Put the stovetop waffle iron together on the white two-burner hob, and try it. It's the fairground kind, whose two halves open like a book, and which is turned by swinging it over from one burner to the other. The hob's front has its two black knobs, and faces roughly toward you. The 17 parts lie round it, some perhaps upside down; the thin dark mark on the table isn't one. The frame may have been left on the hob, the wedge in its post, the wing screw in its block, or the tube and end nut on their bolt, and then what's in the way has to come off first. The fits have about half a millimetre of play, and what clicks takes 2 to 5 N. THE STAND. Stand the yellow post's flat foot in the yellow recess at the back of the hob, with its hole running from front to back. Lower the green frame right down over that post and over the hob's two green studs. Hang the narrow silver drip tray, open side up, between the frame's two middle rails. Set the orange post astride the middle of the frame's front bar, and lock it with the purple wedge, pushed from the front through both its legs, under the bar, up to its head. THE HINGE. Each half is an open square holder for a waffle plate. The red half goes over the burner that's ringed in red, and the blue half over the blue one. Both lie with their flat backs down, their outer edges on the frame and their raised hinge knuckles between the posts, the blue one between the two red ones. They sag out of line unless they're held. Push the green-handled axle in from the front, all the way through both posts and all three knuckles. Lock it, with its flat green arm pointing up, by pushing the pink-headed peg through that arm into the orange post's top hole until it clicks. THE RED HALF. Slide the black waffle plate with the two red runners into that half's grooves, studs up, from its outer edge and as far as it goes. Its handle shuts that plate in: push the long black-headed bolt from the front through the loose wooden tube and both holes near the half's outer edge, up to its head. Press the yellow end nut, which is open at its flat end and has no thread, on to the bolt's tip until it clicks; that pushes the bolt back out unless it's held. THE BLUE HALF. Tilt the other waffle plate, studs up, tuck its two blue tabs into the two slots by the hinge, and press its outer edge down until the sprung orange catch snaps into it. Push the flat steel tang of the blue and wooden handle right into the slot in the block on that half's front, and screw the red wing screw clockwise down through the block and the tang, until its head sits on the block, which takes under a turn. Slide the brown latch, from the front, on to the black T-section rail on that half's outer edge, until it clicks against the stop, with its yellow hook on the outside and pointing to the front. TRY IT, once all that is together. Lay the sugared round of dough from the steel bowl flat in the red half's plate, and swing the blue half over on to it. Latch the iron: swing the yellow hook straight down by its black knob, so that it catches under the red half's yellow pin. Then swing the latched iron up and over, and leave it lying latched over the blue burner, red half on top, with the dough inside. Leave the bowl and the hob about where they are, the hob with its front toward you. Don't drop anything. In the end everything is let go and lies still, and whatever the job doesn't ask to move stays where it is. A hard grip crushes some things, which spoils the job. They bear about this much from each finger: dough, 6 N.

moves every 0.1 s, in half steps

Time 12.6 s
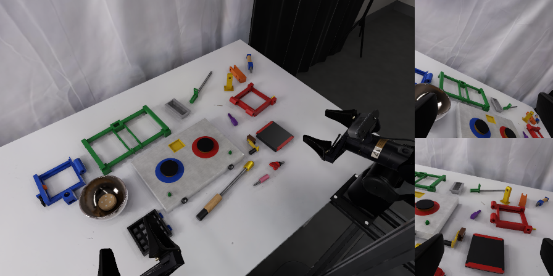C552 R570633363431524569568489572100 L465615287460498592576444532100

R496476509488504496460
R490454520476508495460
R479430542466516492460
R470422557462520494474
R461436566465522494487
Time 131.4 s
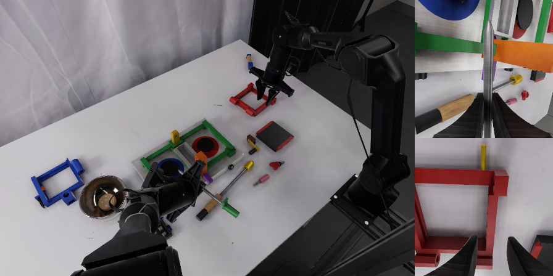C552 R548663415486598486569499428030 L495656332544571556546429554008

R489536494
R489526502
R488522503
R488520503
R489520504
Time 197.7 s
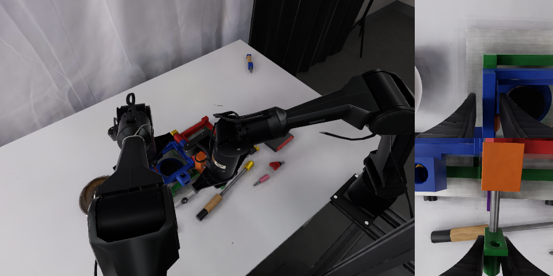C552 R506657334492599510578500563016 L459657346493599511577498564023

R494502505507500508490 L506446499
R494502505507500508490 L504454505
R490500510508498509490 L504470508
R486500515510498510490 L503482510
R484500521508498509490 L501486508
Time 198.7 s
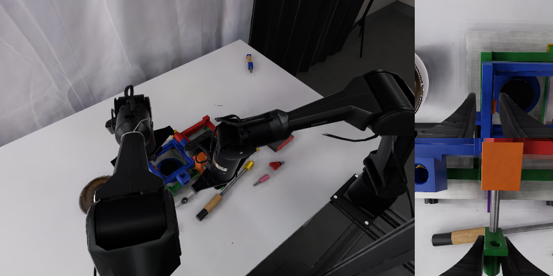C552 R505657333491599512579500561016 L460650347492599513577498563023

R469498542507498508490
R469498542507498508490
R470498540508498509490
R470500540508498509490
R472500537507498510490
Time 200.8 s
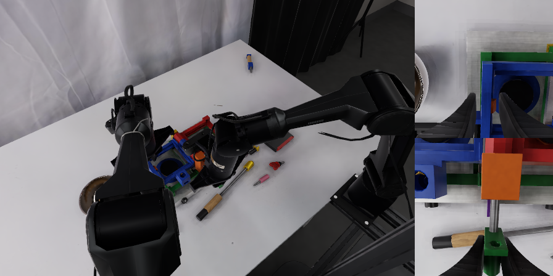C552 R505657335491599512579500561016 L460650347492599513577497563023

R492500507510496510490
R491498508508496509490
R494498505507496508490
R499498502505496506490
R500498500505496506490
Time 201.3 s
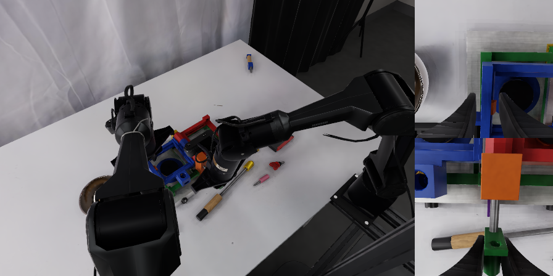C552 R505657334488598514579501561016 L460650347492599513577497563023

R504496495505496504490
R506496492
R507496490
R509496492
R508496493
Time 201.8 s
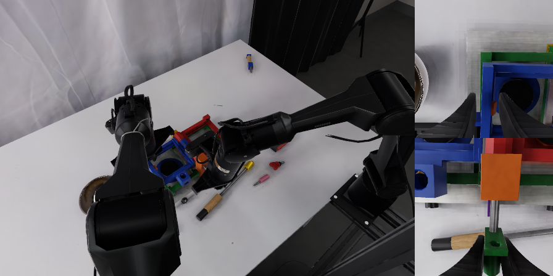C552 R505658334486598515579502562016 L460650347492599513577497563023

R506494495
R506494495
R508494496
R508494496
R506494495
R504494495
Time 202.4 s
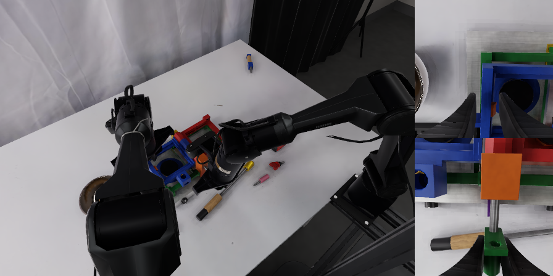C552 R505658334486598516578501562016 L460650347492599513577497563023

R502494497
R502494497
R502494497
R500494497
R498496499
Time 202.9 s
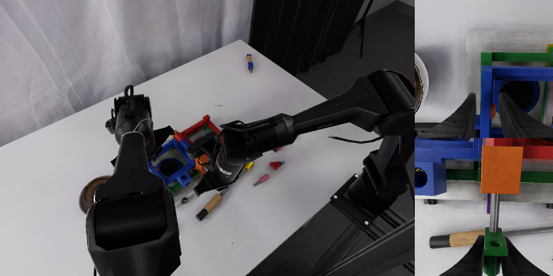C552 R506658333487598516578501563016 L460650347492599513577497563023

R497494500
R496494502
R496496502
R496496502
R496496502
R494496508
R492496511
R488496513
R485496516
R484496518499502502490
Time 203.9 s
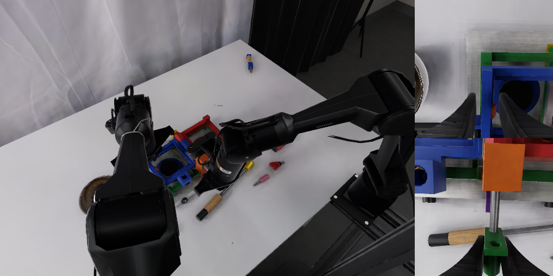C552 R506657334488598515578500563016 L460650347492599513577497563023

R480496520
R480498523
R479500524
R478500526
R478500526
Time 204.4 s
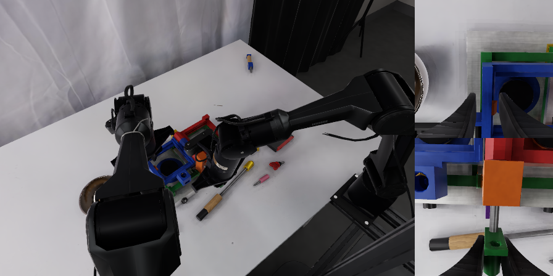C552 R505657335489598514578500562016 L460650347492599513577497563023

R478500526
R478500526
R482500521
R485500516
R488502513
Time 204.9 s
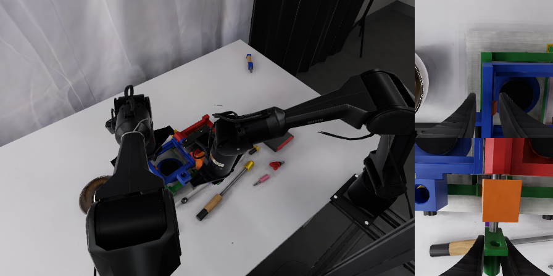C552 R503657337489598514578500562016 L460650347492599513577497563023

R488502513
R488502513
R488502513
R489502512
R489502512
R489502512
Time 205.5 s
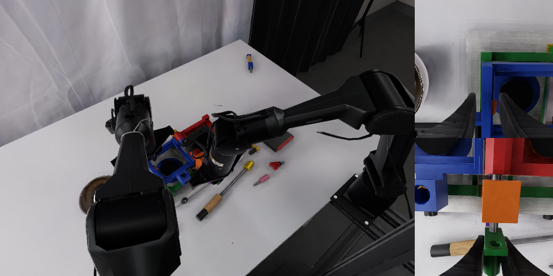C552 R503657337489598514578500562016 L460650347492599513577497563023

R492502511
R492502511
R490502513
R492502511
R492502511
R492502511
R492502511
R492502511
R494500505
R497500500
R501500496504500505490
R501500496504498505490
R503498492
R508498489
R512498484
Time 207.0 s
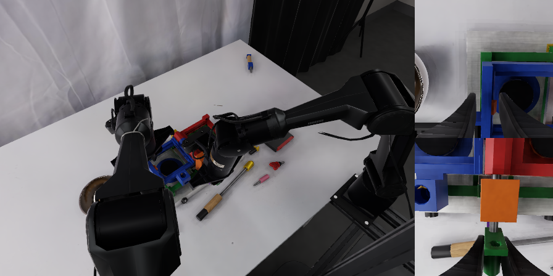C552 R503657337487598515579501562016 L460650347492599513577497563023

R512498484
R511498486
R511496486
R511496486
R511496486
R511496486
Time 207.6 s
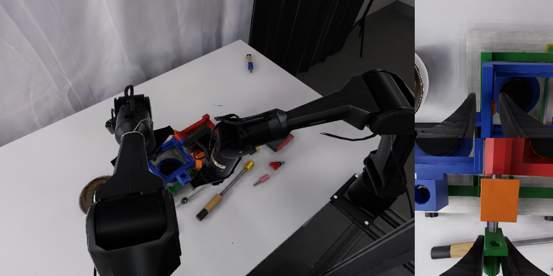C552 R503657337486598516578501562016 L460650347492599513577497563023

R510496487
R510496490
R508496493
R505496494
R502496497
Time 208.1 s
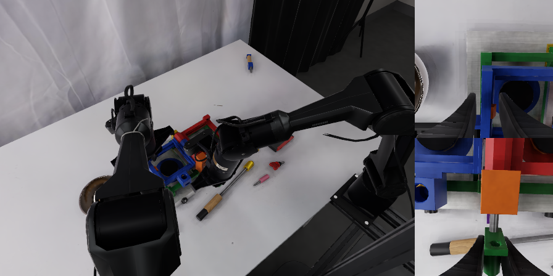C552 R504658336486598516578501562016 L460650347492599513577497563023

R500496497
R498496499
R498496499
R498496499
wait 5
R496496505
R494496511498502499490
R492498514
R489498514
R485502516
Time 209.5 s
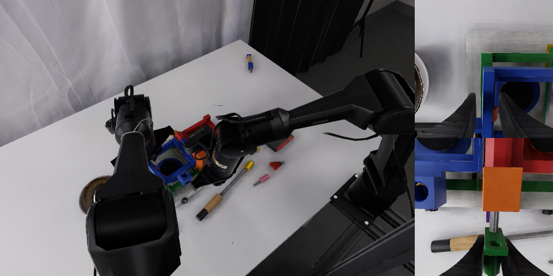C552 R504656336488598515579500562016 L460650347492599513577497563023

R486506519
R484508521
R482510524
R483510522
R483508522
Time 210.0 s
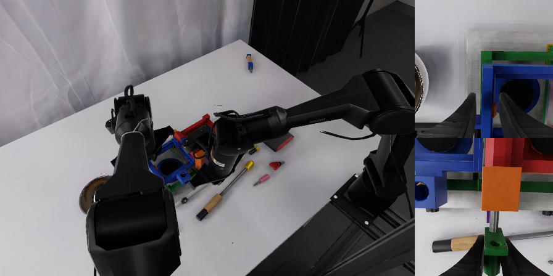C552 R504656336489598514578500562016 L460650347492599513577497563023

R486510522
R486510522
R484510521
R484510521
R484510521
R487508520
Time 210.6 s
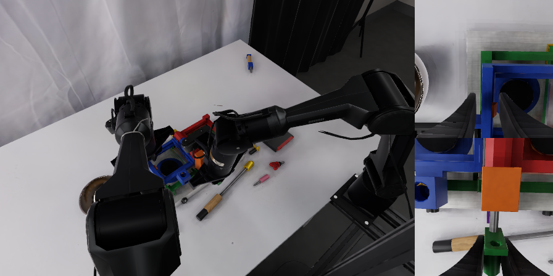C552 R504656336489599513579500562016 L460650347492599513577497563023

R487508518
R487508518
R488508519
R488508519
R487508518
R487508518
R488508519
R488508519
R487508518
R492508511505500504490
R494508505505500506490
R495508504505498506490
R497508500504498505490
R501508496504498505490
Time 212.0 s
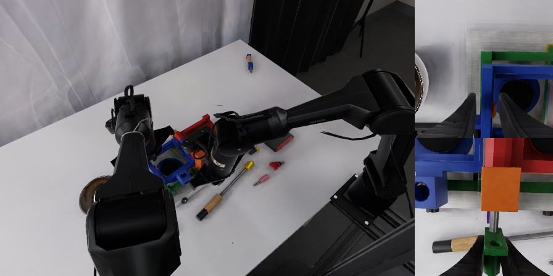C552 R504656336488598514578500562016 L460650347492599513577497563023

R501506496
R503504492
R509500484
R512500481
R510498483
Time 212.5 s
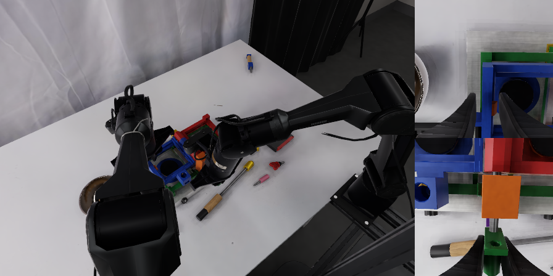C552 R504657337486598516578501562016 L460650347492599513577497563023

R510498483
R509498484
R511498486
R511498486
R510498487
R507498490
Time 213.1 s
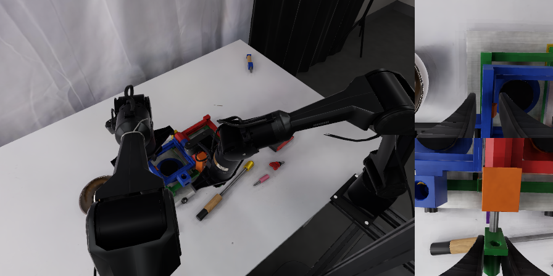C552 R504657336486598516578501562016 L460650347492599513577497563023

R505498494
R504498495
R502498497
hold
R499500504
R498502509500502497490
R493502512
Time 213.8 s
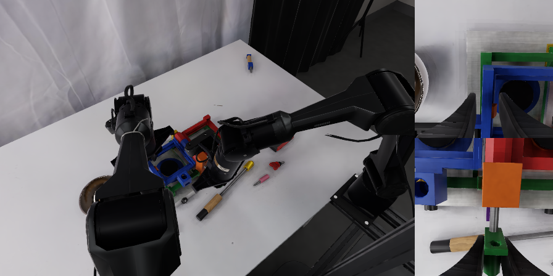C552 R505657335486598516578501562016 L460650347492599513577497563023

R491502516
R486504515
R487506518
R486506519
R483506522
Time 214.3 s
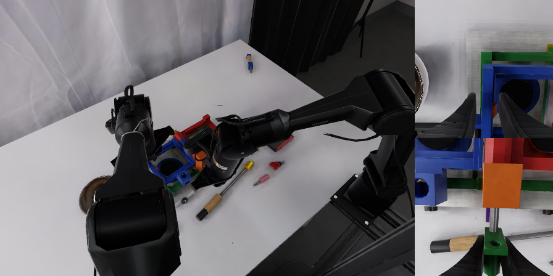C552 R504657336488598515578500562016 L460650347492599513577497563023

R481508526
R480508527
R482508524
R486508519
R487508518
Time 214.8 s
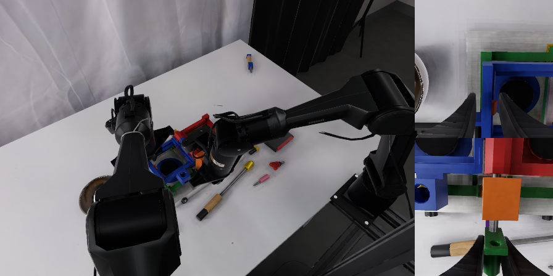C552 R503656337488598515578500562016 L460650347492599513577497563023

R488508516
R488508516
R488510516
R489508514
R490508513
R490508513
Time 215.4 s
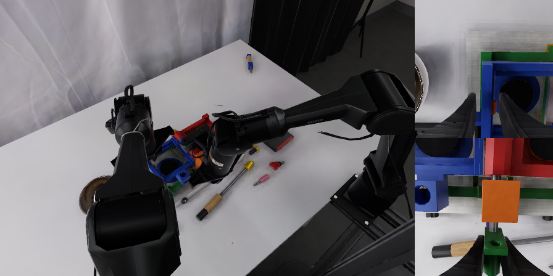C552 R503656337488598515579500562016 L460650347492599513577497563023

R492508514
R492510514
R492510514
R492508514
R493508512
R493508512
R493508512
R493508512
R495508506
R499506502
R501506496502498504490
R501506496
R505504494
R508502489
R511502486
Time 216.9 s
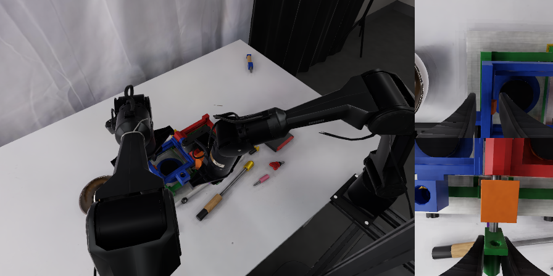C552 R503657337487598515579501562016 L460650347492599513577497563023

R511500486
R510498487
R510498487
R510498487
R510498487
R510498487
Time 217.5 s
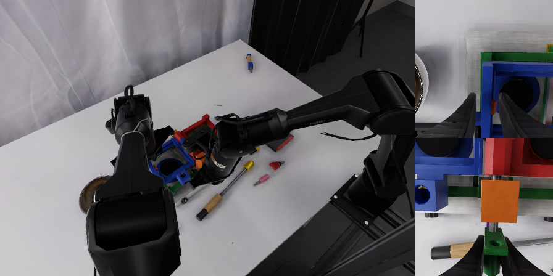C552 R503657337486598516578501562016 L460650347492599513577497563023

R508498489
R509496492
R506496495
R504496495
R502498497
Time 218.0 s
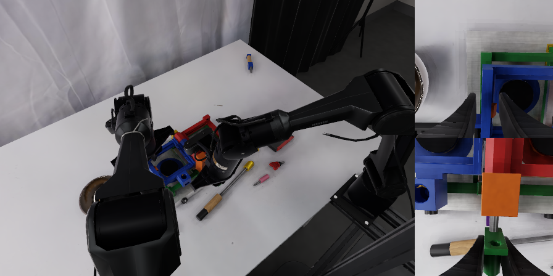C552 R504657336486598516578501562016 L460650347492599513577497563023

R502498497
R501498498
R501498498
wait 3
R501498498492500494490
R504496501487498488490
R503498500488498489490
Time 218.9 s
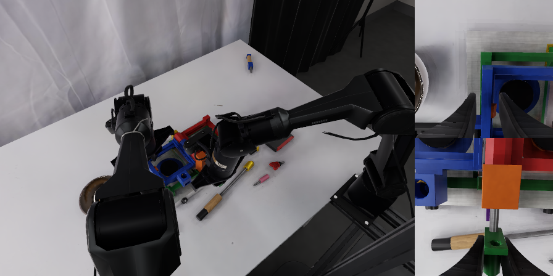C552 R505656335489599513578501563016 L460650347492599513577497563023

R499504502492498494490
R499510502496500495490
R498512503
R498512503
R498514503
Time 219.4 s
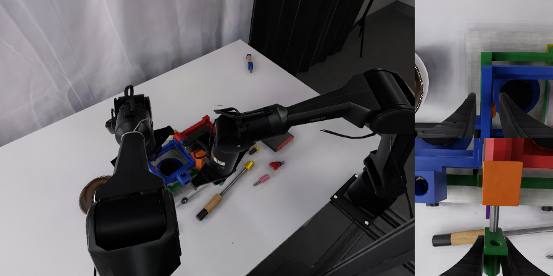C552 R505655335491599511578500563016 L460650347492599513577497563023

R498512503
R498510503
R498504503
R500504503
R500504503
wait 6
R498502503
R494500505
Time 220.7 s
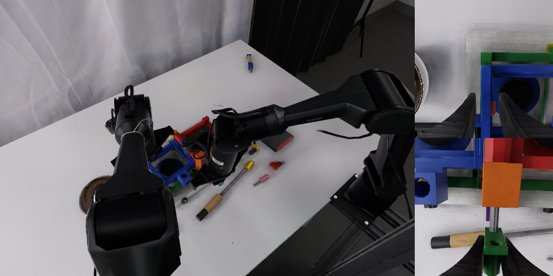C552 R504656336492599510578500563016 L460650347492599513577497563023

R492500507
R491500508
R493500510
R493500510
R493498510
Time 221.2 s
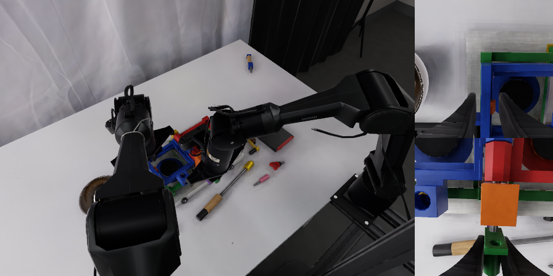C552 R502656338491599510578501562016 L460650347492599513577497563023

R494498508
R498500506
hold
hold
hold
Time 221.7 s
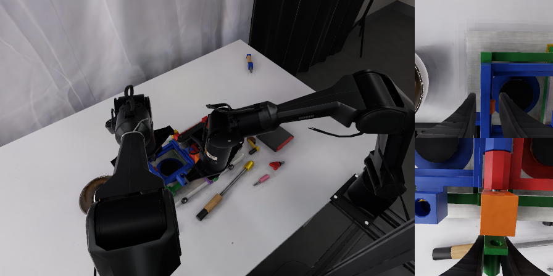C552 R501656339491599510578500563016 L460650347492599513577497563023

hold
R498498503500500500490
R494498508
R492500511
R490498513
R493498510
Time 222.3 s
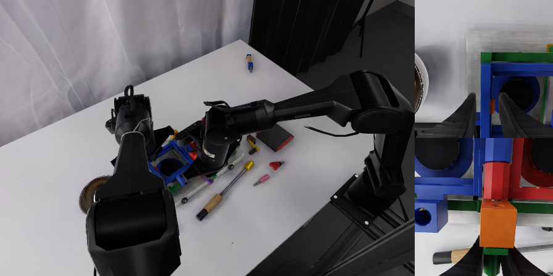C552 R500656341491599510578501563016 L460650347492599513577497563023

R493498510499500502490
R492500511
R493500510
R494500508
R494500508
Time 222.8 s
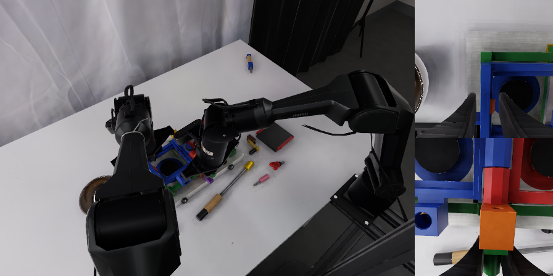C552 R500656341491599509578501563016 L460650347492599513577497563023

R494500508
R494500508
R495500506
R495500506
R495500506
R495500506
R495500506
R495500506
R495502506
R495500506
R495502506
R495502506
R497500500
R499500494502498504490
R499500494502498504520
R499500494502500504520
R502500494502500501514
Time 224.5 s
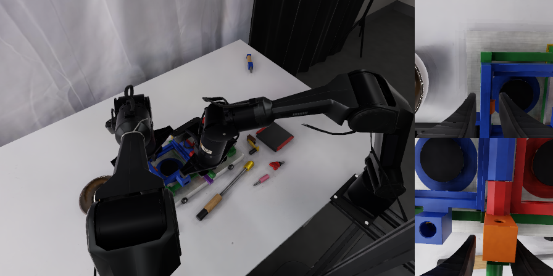C552 R497656343487599510578503563034 L460650347492599513577497563023

R514502488
R518502483499500494500
R518502483499500494500
R520484480499498494500
R522462481499496494500
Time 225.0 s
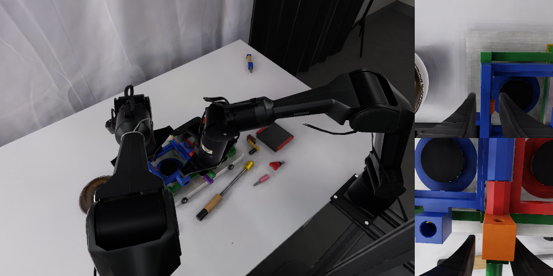C552 R498655342487599511578503563035 L460650347492599513577497563023

R524450475504486495500
R524444471508474496500
R522454467511462498500
R522462464512456497500
R526472465515452496500
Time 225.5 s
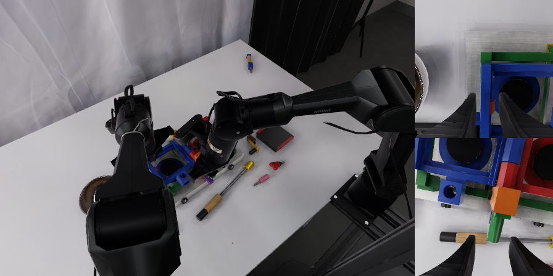C552 R501645337485598514564499577035 L460650347492599513577497563023

R531478466516452495500
R530480467515452496500
R528480469515452496500
R530480470515452496500
R529480472515452496500
